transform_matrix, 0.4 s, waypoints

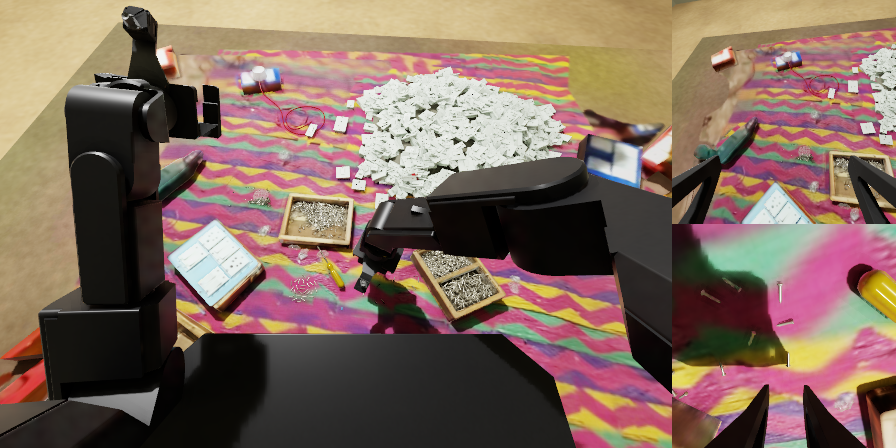R 500 -67 42, 1 1 -100, 45 89 1, 25. L 604 266 446, 83 9 -55, 1 -99 -15, 99. Base. Camera 219 24 751, 49 1 -87, 0 -100 -1
right matrix: -0.893 0.451 0.006 0.500 0.451 0.892 0.007 -0.067 -0.002 0.009 -1.000 0.042; gripper: 0.025
left matrix: 0.555 0.013 0.832 0.604 -0.115 -0.989 0.092 0.266 0.824 -0.147 -0.547 0.446; gripper: 0.099
base: 0.000 0.000 0.000

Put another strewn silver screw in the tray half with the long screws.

right matrix: -0.908 0.418 0.026 0.507 0.418 0.908 -0.008 -0.069 -0.027 0.003 -1.000 0.033
left matrix: 0.555 0.013 0.831 0.604 -0.115 -0.989 0.092 0.266 0.824 -0.147 -0.548 0.445
